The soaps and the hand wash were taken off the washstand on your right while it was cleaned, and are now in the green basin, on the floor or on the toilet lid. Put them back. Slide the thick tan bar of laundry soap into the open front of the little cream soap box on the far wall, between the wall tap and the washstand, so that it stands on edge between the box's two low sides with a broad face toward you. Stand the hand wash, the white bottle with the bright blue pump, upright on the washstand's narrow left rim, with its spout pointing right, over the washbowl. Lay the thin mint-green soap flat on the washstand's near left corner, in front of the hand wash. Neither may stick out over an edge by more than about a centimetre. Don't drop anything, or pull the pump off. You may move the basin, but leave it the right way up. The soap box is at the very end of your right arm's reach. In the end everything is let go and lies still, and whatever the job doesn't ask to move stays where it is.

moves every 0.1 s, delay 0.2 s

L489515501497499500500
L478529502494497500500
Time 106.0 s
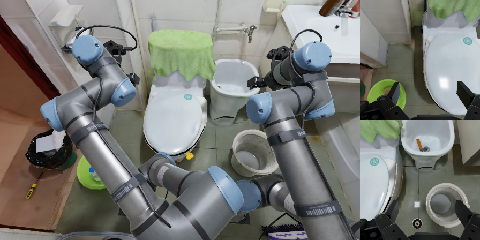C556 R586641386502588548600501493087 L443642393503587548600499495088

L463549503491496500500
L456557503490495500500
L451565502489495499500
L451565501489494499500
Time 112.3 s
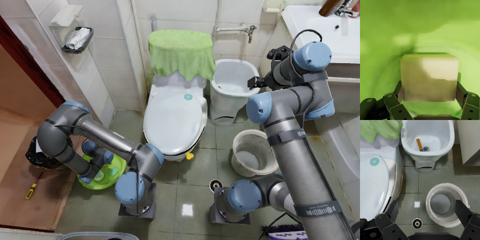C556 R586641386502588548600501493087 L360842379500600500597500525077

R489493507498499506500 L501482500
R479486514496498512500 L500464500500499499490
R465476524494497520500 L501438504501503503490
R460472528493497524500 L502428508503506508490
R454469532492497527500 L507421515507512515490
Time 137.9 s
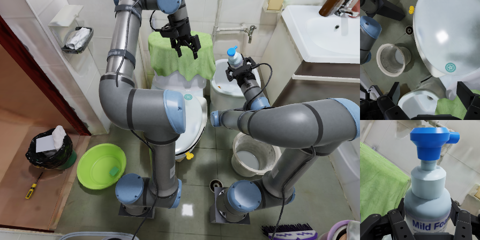C556 R576644447484496599584447511065 L506644430526594479424534556087

R554474516498510510490 L445559484497501498500
R554475517498510510490 L446560484498501498500
R554475517498510510490 L447560483
R553476518497510510490 L447560482499501498500
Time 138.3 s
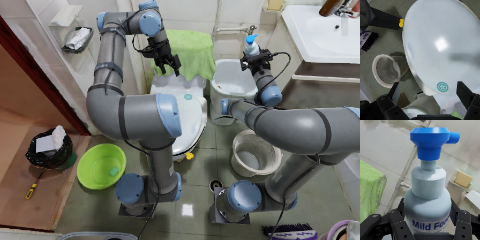C556 R595635453498499600591458502065 L487665423528593475426538556087

R553476517498509510490 L448560482499500498500
R553476517498509510490 L447560482499500497500
R554477517498509510490 L448561481500500498500
R554477518497510510490 L448561480501500498500
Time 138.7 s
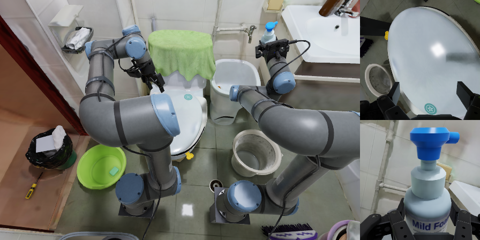C556 R616626461511503599595471491065 L466690415531591474428541556087

R555478517497510511490 L449561479502499498500
R554478517497510511490 L449560479502499498500
R555479516498510511490 L450560478503499498500
R555480516498510510490 L450561477503499498500
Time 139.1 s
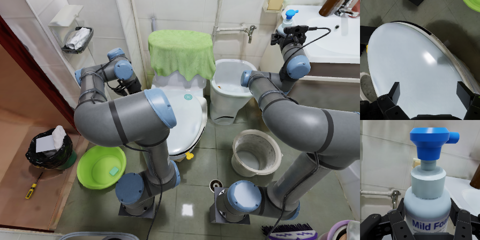C556 R635618468522510597597484480065 L447711407533591477428541557087

R554482515498510510490 L451562476503499498500
R553484515498509510490 L451563475503499499500
R549488514499509510490 L452563475504499499500
R546492512499508509490 L453563474504498500500
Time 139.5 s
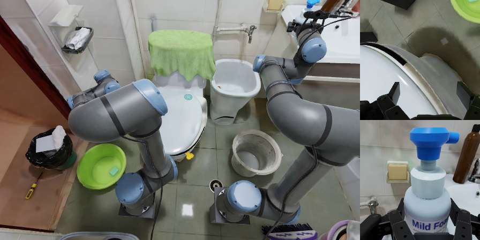C556 R652612474531515594595494470065 L432731400535592481428539558087

R538500510499507508490 L454563473505498500500
R534506509499506506490 L454562472505498500500
R522515506499504504490 L454562471505498500500
R514519504500503502490 L455563471505498501500
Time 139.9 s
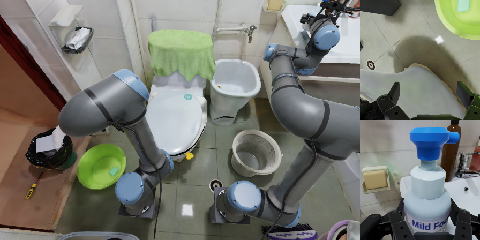C556 R668612479538521590592503461065 L413755389535593489427534558087

R504519500 L456563470506498502500
R501516500 L456563469507498502500
R499512499 L457562469507497502500
R498510500 L458564468507497503500
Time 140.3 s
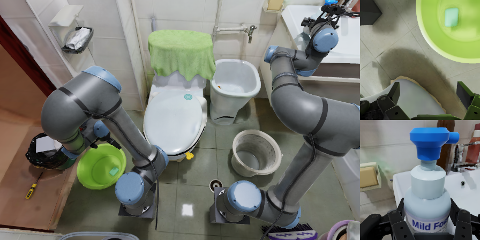C556 R670617479539521589591504459065 L399775379533594497424528559087

R499507500 L460564469507497504500
R499503500 L461565469508497504500
L466566472508497504500
L469565474507497505500
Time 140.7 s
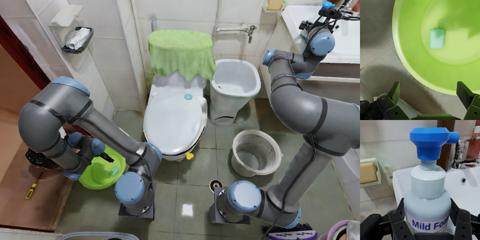C556 R669620479539521589591505459065 L384798368528596507421519558087

L479560481505498505500
L486556486504498504500
L498547496
L506541501
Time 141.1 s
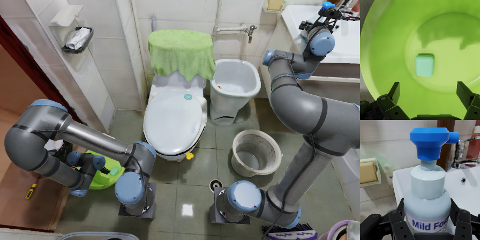C556 R669620479539521589591504459065 L374822360520597515418508557087

L508524503
L505511501
L501501500
hold
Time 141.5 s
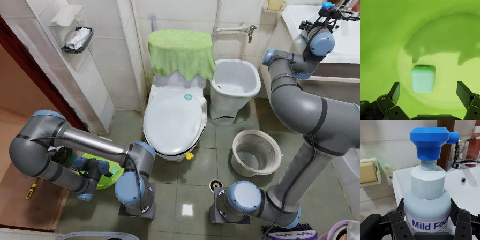C556 R669620479539521589591505459065 L376829360520597516418508556087

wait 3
L504509499500501499475
L506517499500501499475
L507523500500501499476
L506522502500500500492
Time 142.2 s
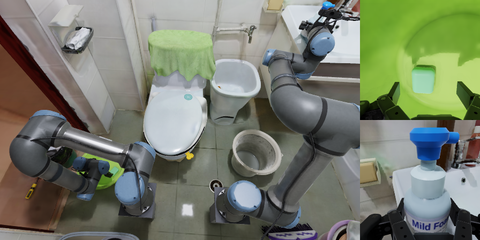C556 R669620479539521589591505459065 L376832360521596516418509557071

L505518502
L505514502
L503510501
L503509501
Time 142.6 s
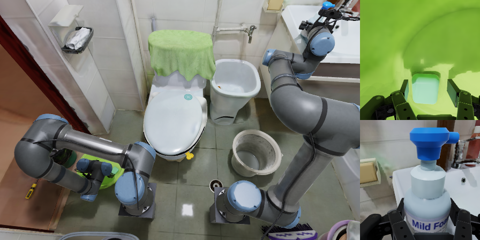C556 R669620479539521589591505459065 L378839361521597516418508557063

L502506500
L502503500
hold
hold
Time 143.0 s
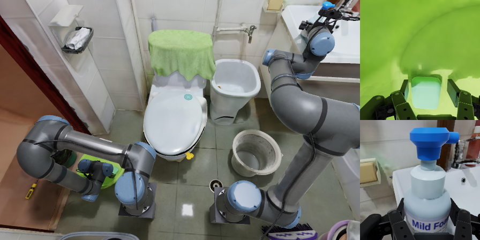C556 R669620479539521589591505459065 L378841361521597516418508557063

R500501500499499500490
hold
R500502500
R500501500
R500502500
R500503500499499501490
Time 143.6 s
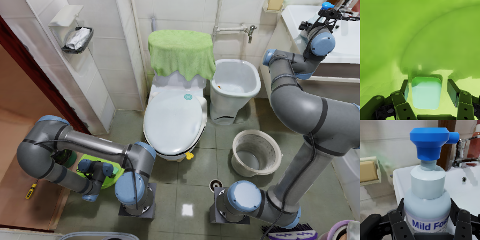C556 R669620479539522590591504460065 L378841361521596516418509557063

R500503501
R500503501
R500501500
R500503500
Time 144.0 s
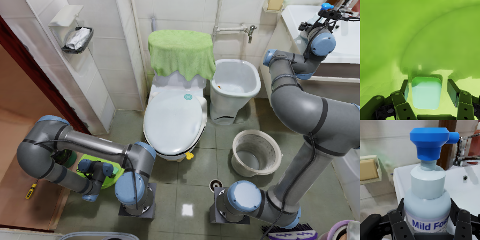C556 R669621479538523590592505460065 L378841361521596516418509557063

R501504500
R501503500
R501504501
R500504500
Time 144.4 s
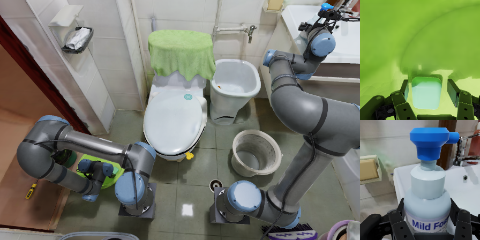C556 R669622479538523590592505460065 L378841361521596516418509557063

R500505501
R500504500
R500503501
R500504500
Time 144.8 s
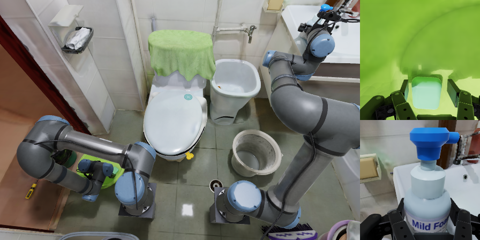C556 R669623479538523590592505460065 L378841361521596516418509557063

R500504501
R501505500
R500500500
hold
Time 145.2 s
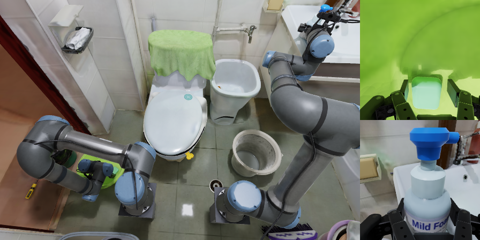C556 R669623479538523590592505460065 L378841361521596516418509557063

hold
hold
hold
L500500500500500500460
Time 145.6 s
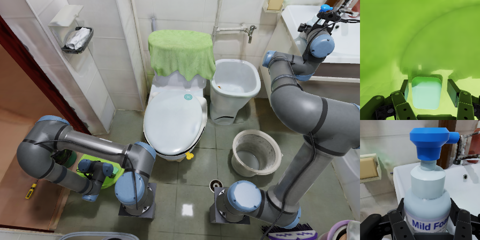C556 R669623479538523590592505460065 L378841361521596516418509557063

L500499500500500500460
L500499500500500500460
L500499500500500500460
L499500500500500500460
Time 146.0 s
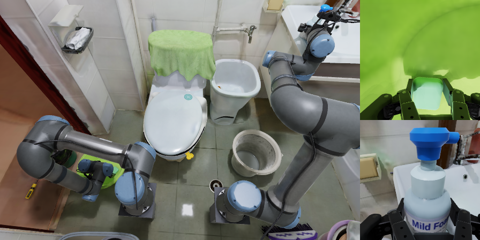C556 R669623479538523590592505460065 L379841361521596516418509557048

L499500500500500500460
R500500500501500500522 L497482498
R500500500501500500522 L494464497
R500500499501500500522 L495439500500502500490
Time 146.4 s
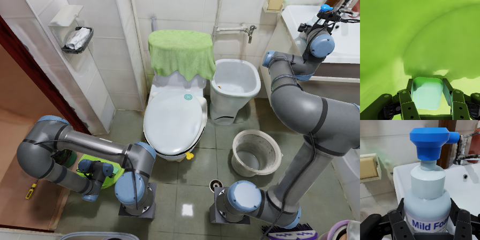C556 R669623479538523590592505460068 L379838361522596516418509557048

R500501499500500500517 L498429505500504500490
R495499488 L506422515500509500490
R490494477 L512424522501511499490
R480491463500499499500 L519427530501514499490
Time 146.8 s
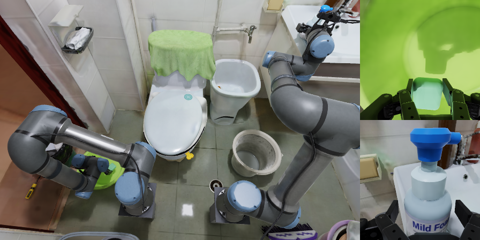C556 R669623478537523590592505460087 L379816362523596515421509561048

R475489457499498499500 L523429532501515499490
R461497458496493497500 L526431536501516500490
R452504464494488495500 L528433536501517500490
R444513472492484493500 L530434538502517500490
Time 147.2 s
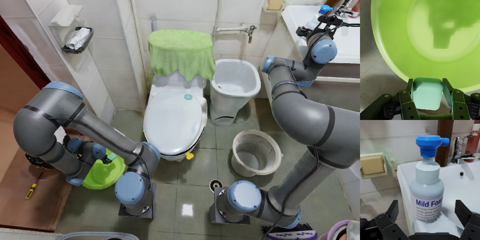C556 R661620464535524591593503463087 L386790374527596511434510574048

R443515474492483493500 L531435538502517500490
R442517477492483493500 L532435538503517500490
R442518478492482492500 L533436538502517501490
R442519479493481492500 L535436537503517501490
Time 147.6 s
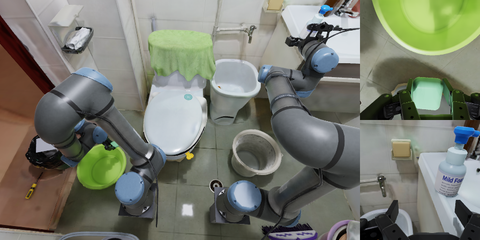C556 R638626452516531594599491486087 L399764389529595507454508588048

R441520479493481492500 L536436537503516501490
R441521480494481493500 L539437535503516501490
R441521481494481493500 L542438535503516501490
R442522481494480493500 L547442532503517501490
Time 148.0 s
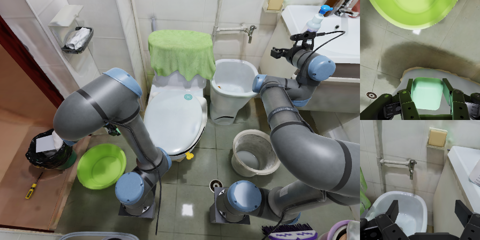C556 R619633445500538593598482508087 L410744401529595504470505595048

R442522481494480493500 L550444531504517501490
R442522481495480493500 L556449529503516501490
R442523482496480493500 L560453527503515501490
R442524483496479493500 L566458525503515500490
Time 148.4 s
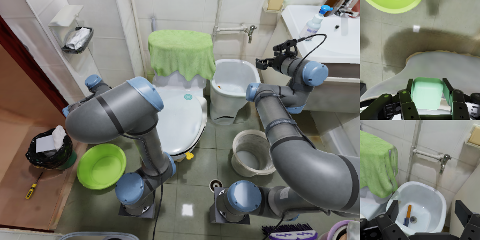C556 R599641437481545587591475533087 L428724413529596501491501600048

R443525484496479493500 L568461523504515500490
R443525486496480494500 L570463522504515500490
R444526487497481494500 L571465521503514500490
R449526492497483495500 L572466520504514500490
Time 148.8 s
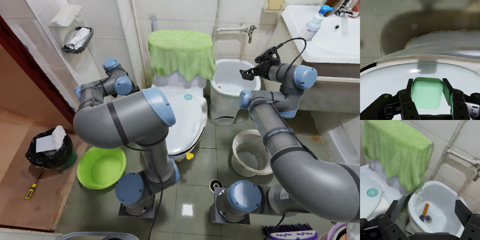C556 R578649430463551578577469556087 L452710422529596500509498600048

R454525495497484496500 L572468519504514500490
R463524504498489497500 L573469517504514500490
R469524510499492498500 L573469517504514500490
R479521517500497499500 L574470516505514500490
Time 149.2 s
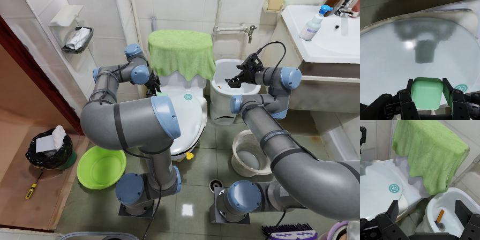C556 R561658428452556567562468571087 L478699430528596499527493596048

R485518519 L574470516505513499490
R493510513 L574470515505513499490
R497504506 L575470515506513499490
L572472514507512500490
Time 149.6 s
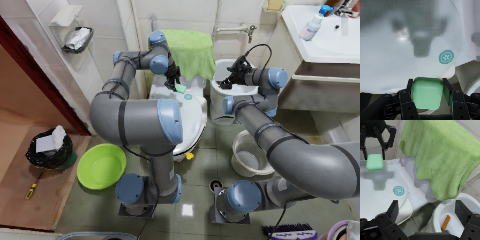C556 R555665433450557566560468573087 L505688437529596500543487590048

L569473513506511500490
L560476511506510499490
L555479510505509499490
L544484508505507499490
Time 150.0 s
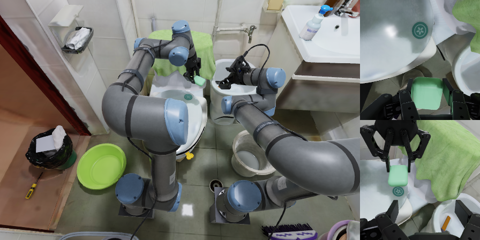C556 R555665433450557566560467573087 L530678443529596503555481581048

L539485507504506500490
L521492503502504500490
L510496502
hold
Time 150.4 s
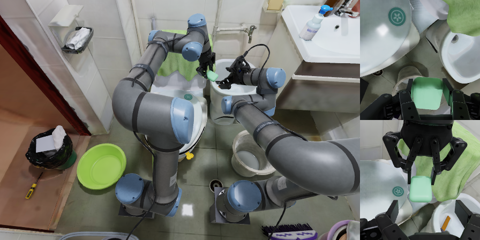C556 R555665433451557566560467573087 L544673445530595505562476575048

hold
hold
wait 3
R497505505500501500483
R493511511500502501483
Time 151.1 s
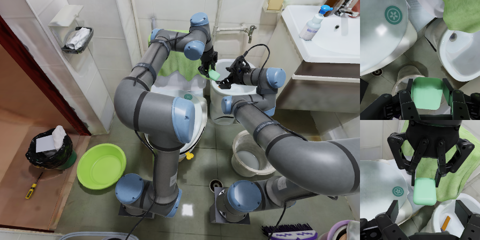C556 R555665434451557566560467573087 L544673445530595505562476575048

R491514514500502501483
R491514513
R493510510
R494508509
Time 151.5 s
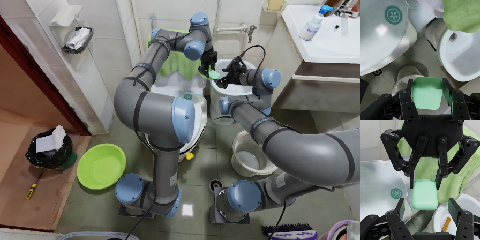C556 R552669438451556567562468572070 L544673445530595505562476575048

R496505507
R496505506
R497502503
R499502501
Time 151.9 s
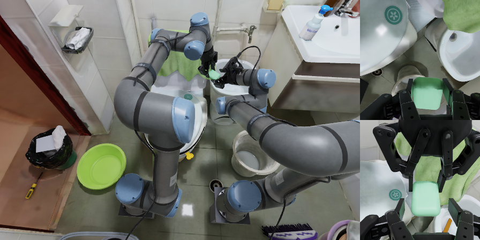C556 R550671440451556567562468572070 L544673445530595505562476575048

hold
hold
hold
R500500499499500500460
R500500499499500500460
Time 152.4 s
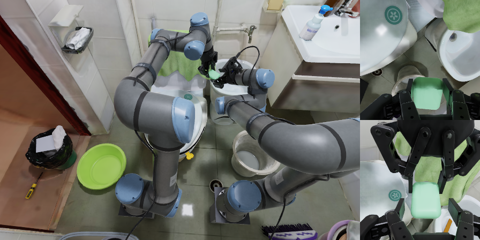C556 R550671441451556567562468572070 L544673445530595505562476575048

R500499499500500500460
R500498500501500500460
R500498500501500500460
R500499500500500500460
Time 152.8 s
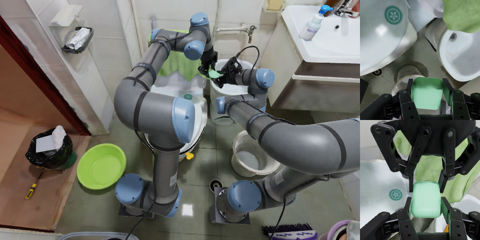C556 R550672440451557567562468572048 L544673445530595505562476575048

R500499500500500500460
L499500500500500500540
R500498499 L499499500500500500540
L499499500500500500540
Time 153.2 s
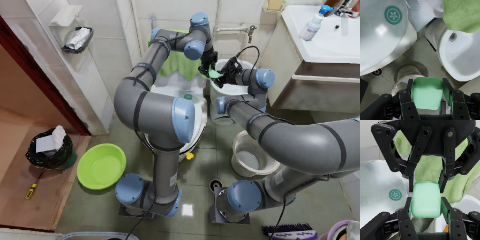C556 R550672440451557567562468572048 L544673446530595505562476575051

L500499499500500500533
R509490488 L497489499500500500520
R518480476 L494479499500500500507
R541468473499505502490 L490468499
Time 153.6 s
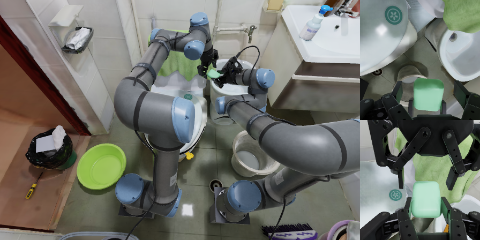C556 R550671440452557567562468572048 L544673445530595505562477575088

R557464479499510503490 L490465499
R571461490498515504490 L490467498
R572461496498516504490 L492470498
R574462504497517505490 L493475498
